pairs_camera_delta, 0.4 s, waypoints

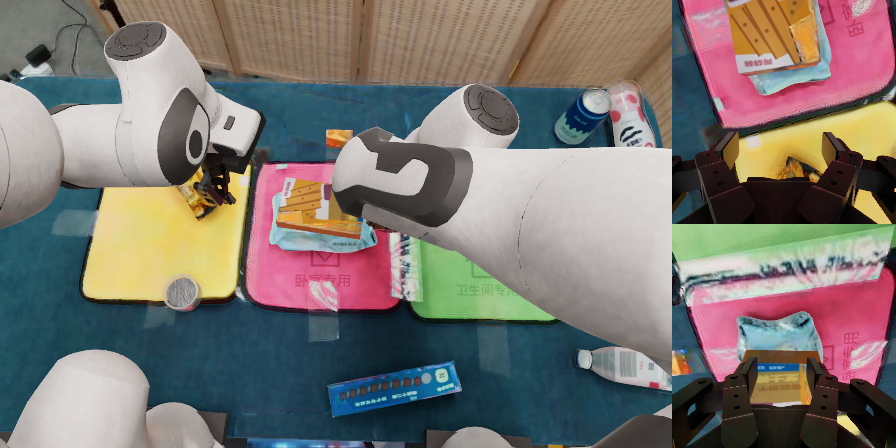R 69 -30 806, -29 28 91, -16 93 -34, 44. L -168 -78 814, 15 37 92, -31 90 -31, 72. Camera 869, 1 -34 -94

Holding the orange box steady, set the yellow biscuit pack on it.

R: position x=-34 y=-3 z=+5 rotation rx=+3.3 ry=-20.1 rz=+6.9 | L: position x=-102 y=-37 z=+36 rotation rx=+3.4 ry=+3.3 rz=+26.8 grip=+1
